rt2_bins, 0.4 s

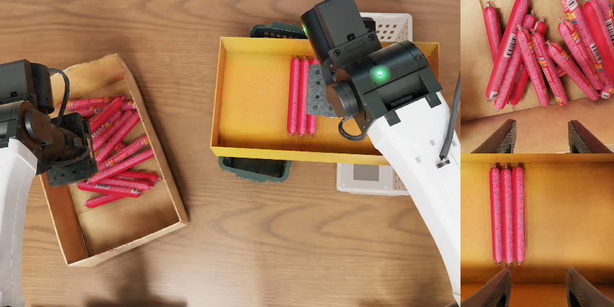R 377 -103 233, 32 -2 -95, -6 -100 0, 39. L 298 305 155, 9 -2 -100, 97 24 8, 37. Camera 144 -3 875, 21 9 -97, 2 -100 -9

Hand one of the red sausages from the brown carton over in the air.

0 128 128 128 128 128 128 151 137 130 121 138 127 72 154
